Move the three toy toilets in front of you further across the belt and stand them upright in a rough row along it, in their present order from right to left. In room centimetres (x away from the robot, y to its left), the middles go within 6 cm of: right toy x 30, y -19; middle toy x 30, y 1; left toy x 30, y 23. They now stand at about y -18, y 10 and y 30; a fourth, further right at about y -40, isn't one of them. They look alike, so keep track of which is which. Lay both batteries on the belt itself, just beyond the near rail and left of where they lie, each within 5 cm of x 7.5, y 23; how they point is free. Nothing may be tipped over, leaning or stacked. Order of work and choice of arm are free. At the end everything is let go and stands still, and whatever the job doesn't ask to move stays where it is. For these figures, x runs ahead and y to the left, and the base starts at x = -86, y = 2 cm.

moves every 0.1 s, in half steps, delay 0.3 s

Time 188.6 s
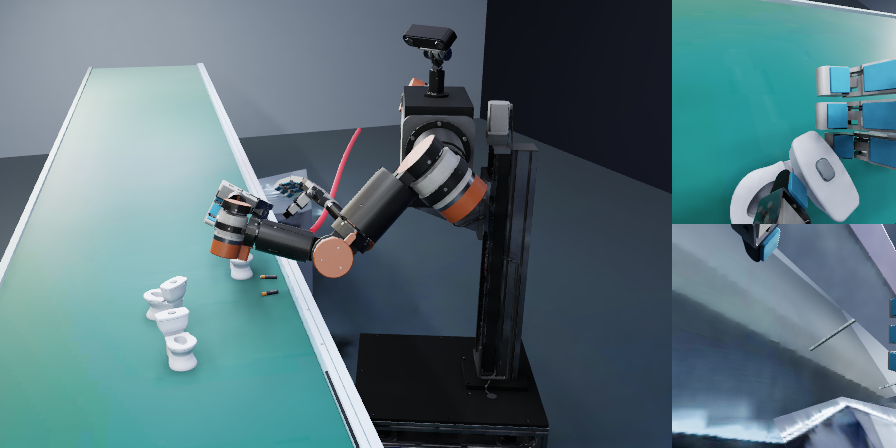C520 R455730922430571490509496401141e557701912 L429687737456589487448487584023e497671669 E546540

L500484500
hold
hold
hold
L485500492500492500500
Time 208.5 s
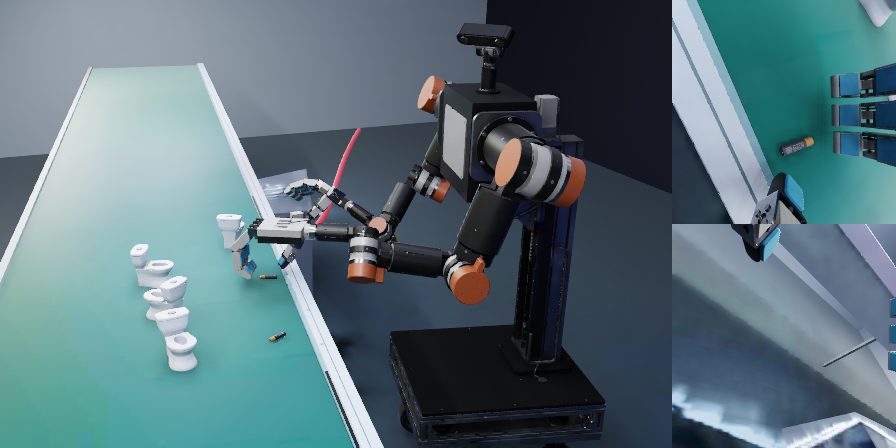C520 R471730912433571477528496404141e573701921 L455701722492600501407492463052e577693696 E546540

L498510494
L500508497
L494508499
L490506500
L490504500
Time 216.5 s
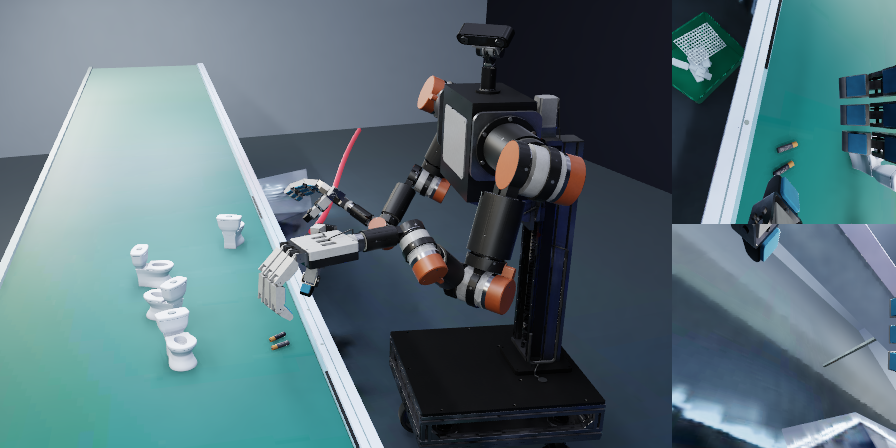C520 R471730912433571477528496404141e573701921 L478679629493600495446492416071e576693678 E546540

hold
hold
hold
hold
hold
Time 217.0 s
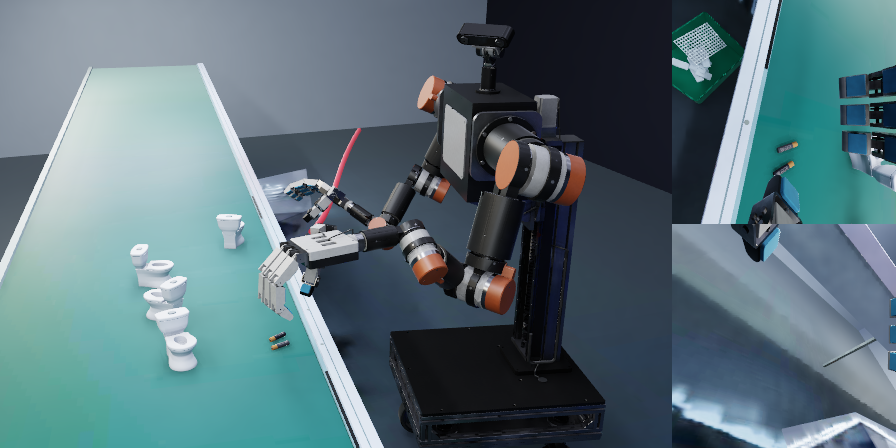C520 R471730912433571477528496404141e573701921 L478679629493600495446492416071e576693678 E546540

done
